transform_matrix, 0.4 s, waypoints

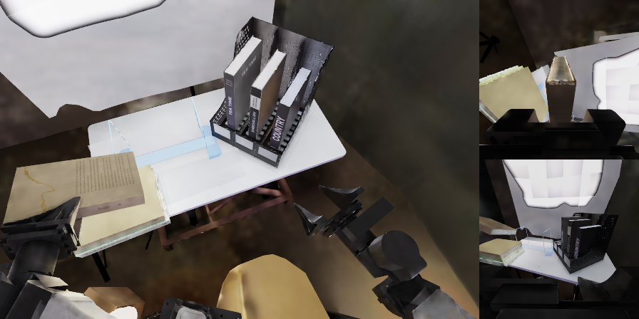R 304 40 165, 70 71 -8, 72 -70 0, 74. L 173 514 237, 82 43 -38, 45 -6 89, 27. Camera 93 168 744, 44 8 -90, 19 -98 0
right matrix: 0.053 0.716 0.696 0.304 0.061 -0.698 0.714 0.040 0.997 0.004 -0.081 0.165; gripper: 0.074
left matrix: -0.364 0.446 0.818 0.173 0.899 -0.062 0.434 0.514 0.244 0.893 -0.378 0.237; gripper: 0.027

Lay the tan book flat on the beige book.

right matrix: 0.052 0.717 0.695 0.304 0.060 -0.697 0.715 0.040 0.997 0.004 -0.079 0.165
left matrix: -0.407 0.354 0.842 0.174 0.911 0.219 0.349 0.521 -0.061 0.909 -0.412 0.169; gripper: 0.000
